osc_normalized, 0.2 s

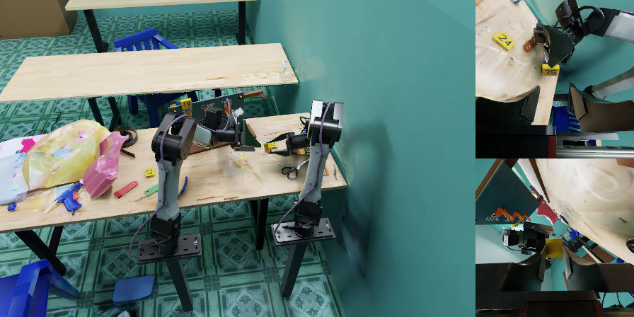R 340 -183 101, 30 87 -40, -68 -10 -72, 36. L 330 -115 126, 1 -97 -23, -57 -19 80, 70. Camera -539 74 974, 69 -10 -72, -14 -99 0

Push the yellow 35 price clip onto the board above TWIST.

[-0.002, 0.003, 0.004, 0.005, 0.000, 0.003, 0.44, 0.000, 0.000, 0.000, 0.003, 0.009, 0.006, -0.60]
